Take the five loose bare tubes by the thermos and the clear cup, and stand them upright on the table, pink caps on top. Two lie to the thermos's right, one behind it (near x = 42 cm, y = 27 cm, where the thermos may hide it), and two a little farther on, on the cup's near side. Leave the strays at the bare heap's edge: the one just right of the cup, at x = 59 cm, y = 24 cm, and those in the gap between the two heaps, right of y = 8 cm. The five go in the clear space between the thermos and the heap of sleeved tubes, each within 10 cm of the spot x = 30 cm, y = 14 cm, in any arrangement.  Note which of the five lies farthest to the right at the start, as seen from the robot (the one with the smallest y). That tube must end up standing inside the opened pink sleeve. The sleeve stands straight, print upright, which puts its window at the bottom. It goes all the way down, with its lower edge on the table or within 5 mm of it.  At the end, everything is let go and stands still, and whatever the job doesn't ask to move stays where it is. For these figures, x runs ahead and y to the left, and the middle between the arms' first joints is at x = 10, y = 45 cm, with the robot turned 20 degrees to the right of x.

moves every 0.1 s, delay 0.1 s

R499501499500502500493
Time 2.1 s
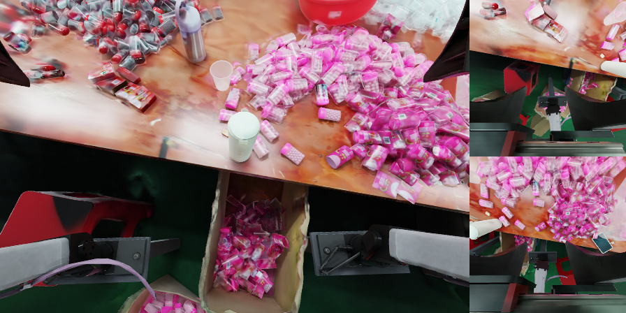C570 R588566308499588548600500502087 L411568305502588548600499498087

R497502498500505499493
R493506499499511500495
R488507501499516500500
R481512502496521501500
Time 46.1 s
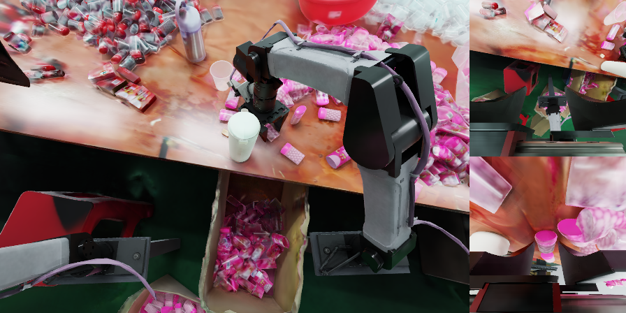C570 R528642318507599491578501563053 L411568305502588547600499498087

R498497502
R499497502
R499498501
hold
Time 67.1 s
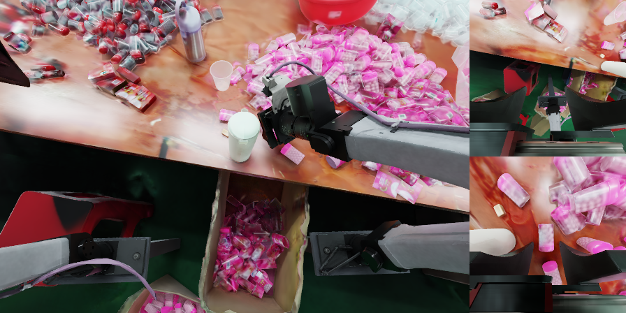C570 R528635319463573558584500554059 L411568305502588547600499498087

R505510491510502507500
R504512491506501504500
R502510494504501502500
R501511495503501502500
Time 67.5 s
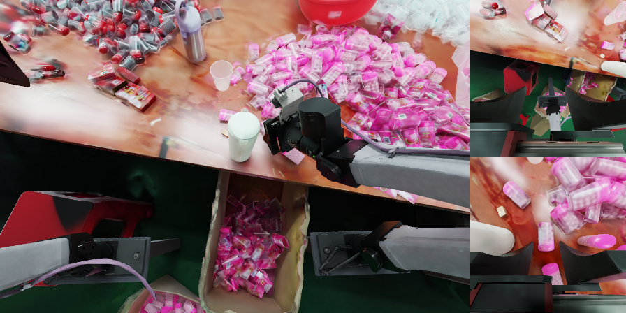C570 R529636317457560568585500553059 L411568305502588547600499498087

R500509497503500502500
R500509499503500501500
R501509499
R501509498
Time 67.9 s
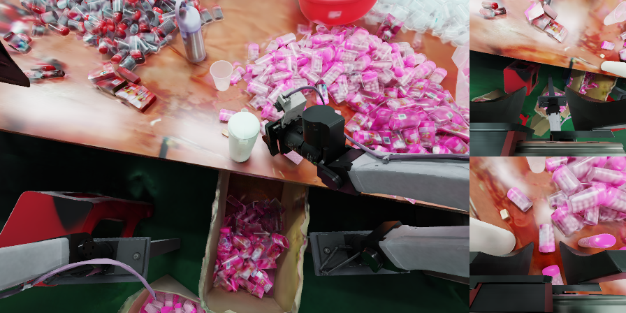C570 R528636317454553572585500553059 L411568305502588547600499498087

R501509497
R501508497
R501508497
R501508498
R501506498
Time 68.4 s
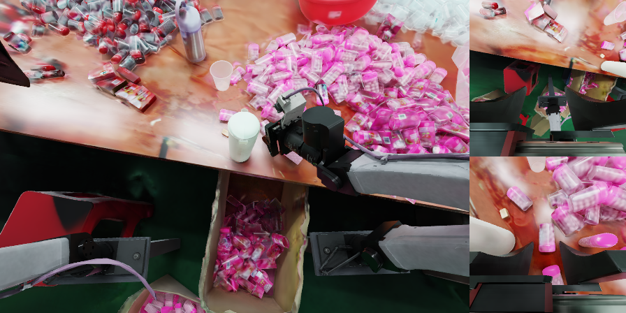C570 R528637317455553572584500554059 L411568305502588547600499498087

R501504499
hold
hold
hold
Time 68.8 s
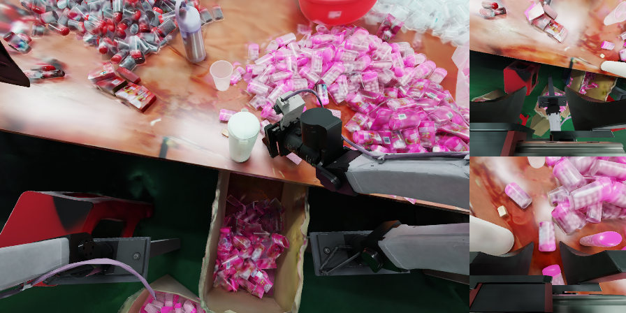C570 R528638317455554571585500553059 L411568305502588547600499498087

hold
hold
R500500500500500500468
R500500500500500500468
R500500500500500500482
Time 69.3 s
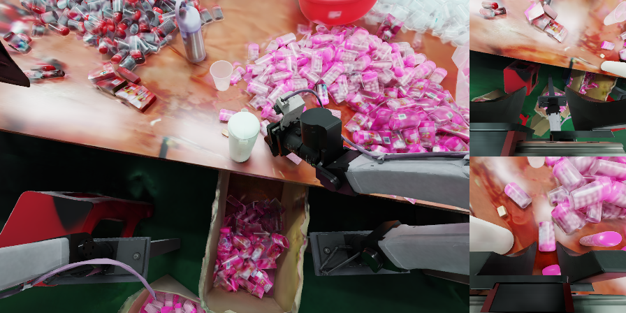C570 R528638317455554571585500553041 L411568305502588547600499498087

R500500500500500500492
R500500500500500500492
R500500500500500500491
R498492502501500501490
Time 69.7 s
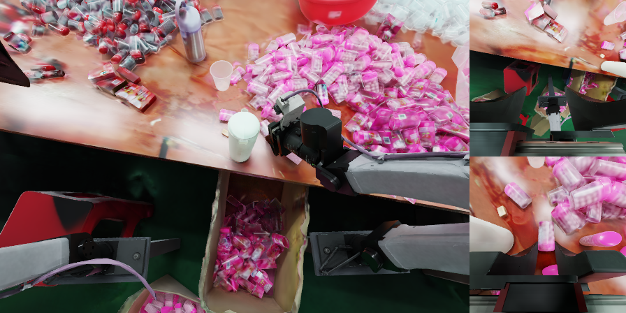C570 R528638317455554571585500553036 L411568305502588547600499498087

R497483505503500502490
R499471507501499501490
R500459510500497499490
R501454509497495495490
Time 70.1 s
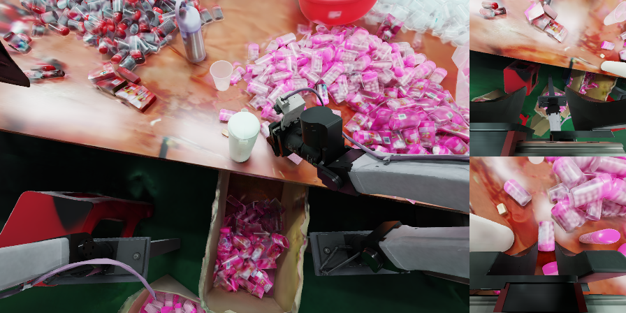C570 R530637315457559569585499553036 L411568305502588547600499498087

R502452509495494493490
R506455504493493492490
R510458501492493491490
R513463498491493491490
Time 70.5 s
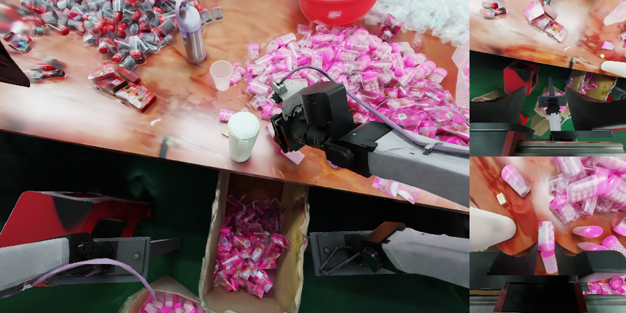C570 R534630312465576555582497557036 L411568305502588547600499498087

R514466497491493491490
R516471497491493490490
R517477497490494489490
R518482497489494488490
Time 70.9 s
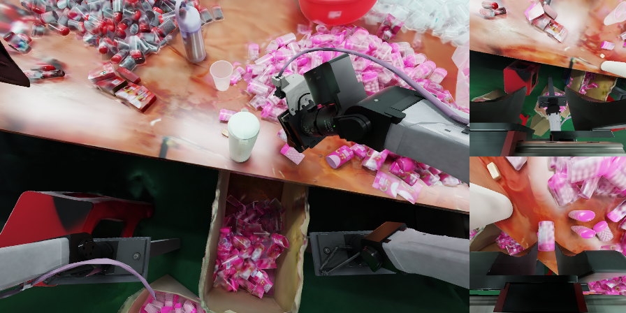C570 R541624306475589537578495562036 L411568305502588547600499498087

R520484497489495487490
R521485497489495487490
R521487498489495487490
R518492497488494486490
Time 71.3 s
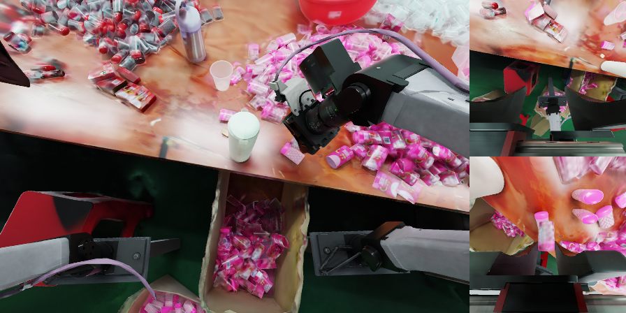C570 R547622300489598517574496568036 L411568305502588547600499498087

R515495497488493486490
R511498498488493486490
R509500499488493485490
R506503501487493485490
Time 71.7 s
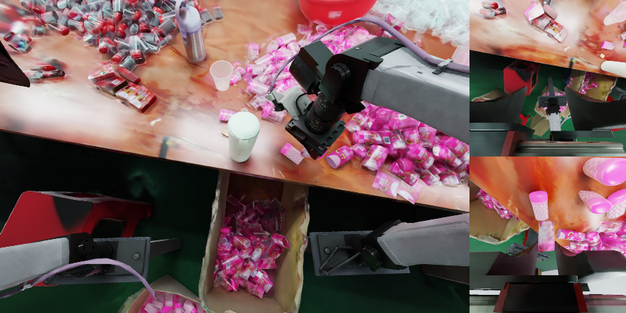C570 R553623295506600497569497572036 L411568305502588547600499498087

R506505502487493484490
R503507504487495484490
R502508504488497484490
R500509505489498485490
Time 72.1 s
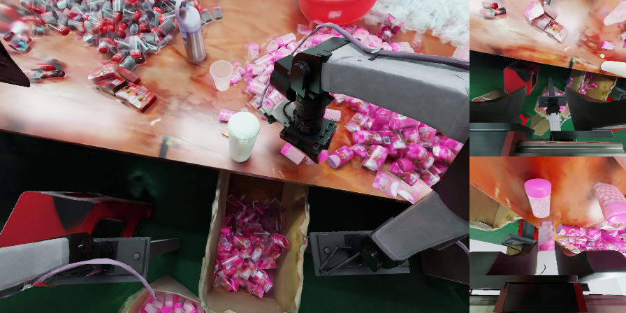C570 R555627294526594479564500577036 L411568305502588547600499498087

R499508504491499487490
R498504505495500491490
R499502504498501494490
R499501504499501496490
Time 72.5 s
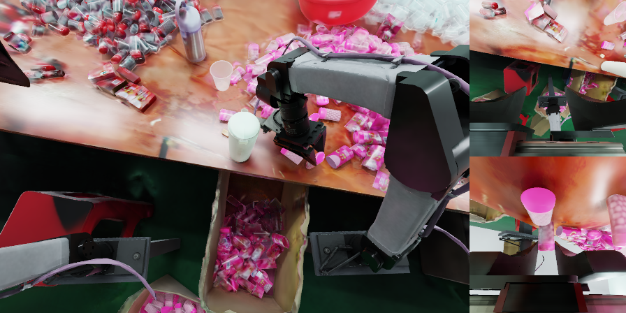C570 R555631293539587468562501579036 L411568305502588547600499498087

R499502503498501496490
R499503502498501497490
R499504502
R499504502
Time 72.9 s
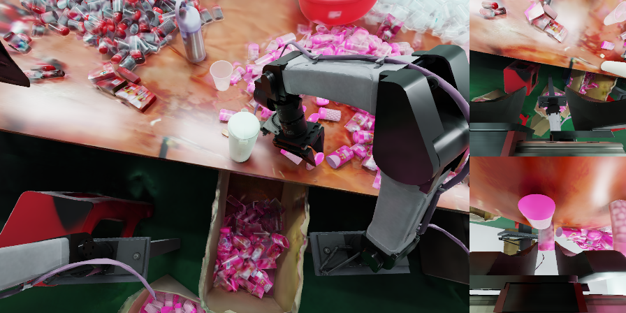C570 R556632293542584466562501579036 L411568305502588547600499498087

R499504501
R499504501
R500503501
R500503501
R500503501
R500503501
R500503501
R500503501
R500503501
R500503500
R500503500
R500503500
R500503500
R500503500500501500524
R500503501500501500524
R500501500500501500516
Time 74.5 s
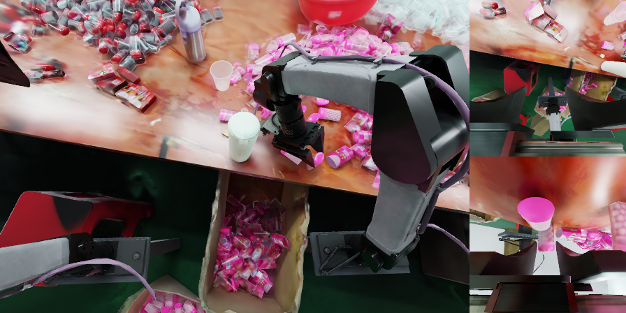C570 R555634293542584466562500578050 L411568305502588547600499498087

R501497499
R500496500
R500496500
R498495500500500503500
R496494499500499505500
R496493501502500509500
R497491502505502513500
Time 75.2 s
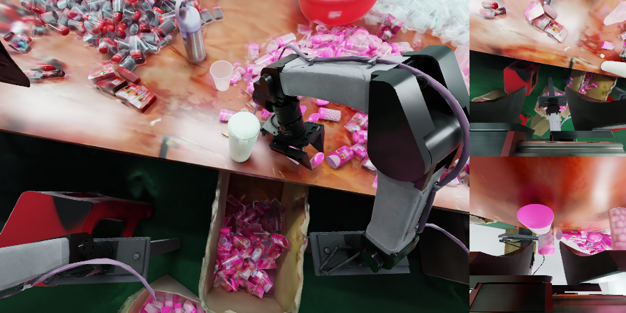C570 R555634294542584466563500578059 L411568305502588547600499498087

R492491506510502517500
R489492508512503520500
R485494507513502520500
R485495505511502518500
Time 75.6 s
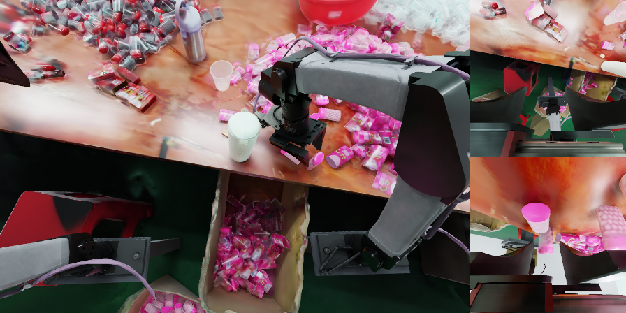C570 R553633296528593476565500576059 L411568305502588547600499498087

R488495502507501513500
R490495500506500512500
R490497500506500511500
R489495500507500511500
